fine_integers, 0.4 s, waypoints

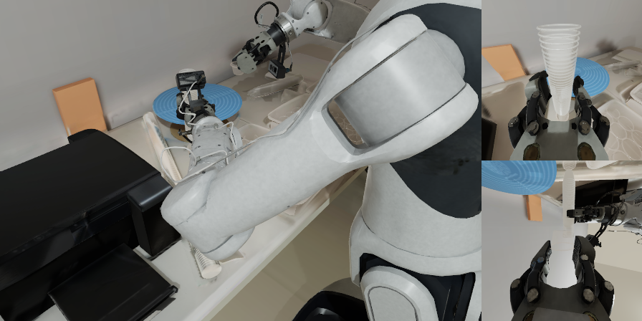R 528 -134 283, 43 74 -52, -86 50 0, 41. L 584 8 207, 87 -50 0, -50 -87 0, 44. Camera -93 616 664, 51 -62 -59, -78 -63 0
52844,-13428,28268,-10855,18862,6133,4115,58370,810,20737,19258,-5121,19293,4417

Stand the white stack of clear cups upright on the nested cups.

52845,-13433,28254,-10852,18854,6143,3092,58190,762,19482,19289,-5157,19239,3025
